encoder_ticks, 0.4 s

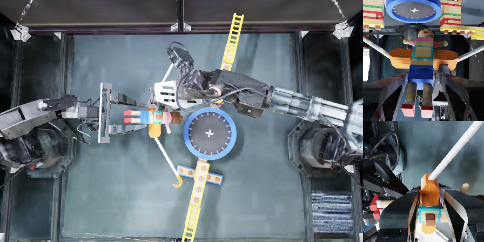R joints -20 9 -1 23 41 54, 119 69 216, -4 68 -73, 8 -73 -68, 21. L joints 29 -27 54 -96 27 -72, 83 100 236, -2 -94 -35, 100 -3 0, 43. Camera 0 -7 853, 11 1 -99, 0 -100 -1
1826,2154,2042,2313,2517,2660,21,2380,1735,2667,953,2357,1233,43

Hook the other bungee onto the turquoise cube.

1821,2149,2036,2305,2515,2664,0,2477,1626,2701,1107,2433,1095,43
